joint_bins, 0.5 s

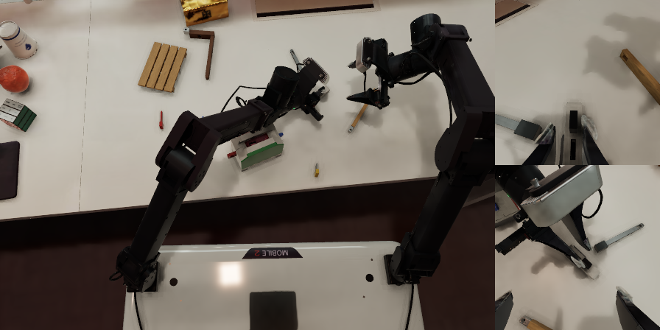R joints -5 121 103 -65 -48 -83, 443 -216 129, 13 72 -68, 99 -17 1, 86. L joints -40 137 96 13 11 9, 472 -140 44, 51 -71 -49, -81 -58 0, 24. Camera -36 55 902, 33 0 -95, -3 -100 -1

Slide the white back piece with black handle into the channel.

128 128 128 128 128 128 254 127 141 146 123 127 127 69
